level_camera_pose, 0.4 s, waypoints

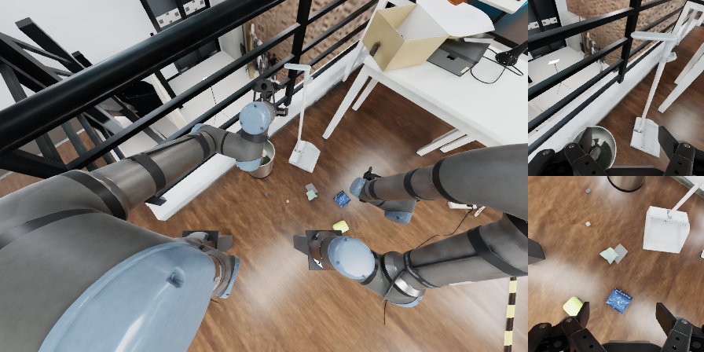R 525 845 220, -13 97 18, 36 -13 92, 88. L 28 536 483, 17 69 70, 99 -11 -13, 88. Camera 1322, 0 94 33, 100 0 0
R631711305487597518536487592088 L507634371517569570599489487088

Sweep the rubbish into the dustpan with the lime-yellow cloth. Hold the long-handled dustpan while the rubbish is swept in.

R639750288491599508500492600088 L532650391522561576597486482088
